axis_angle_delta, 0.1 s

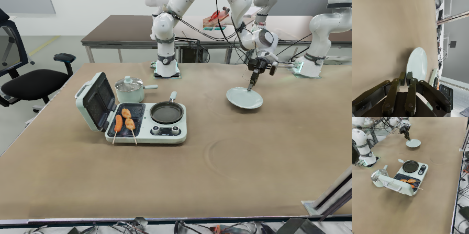R 311 495 53, 64 -45 -62, 52 -33 78, 3. Camera 1247 35 619, -77 2 -64, 2 100 0

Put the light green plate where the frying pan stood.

position: 0.4 0.9 -1.8; rotation: 0.37 -0.67 -0.65 1.5; gripper: 0.0
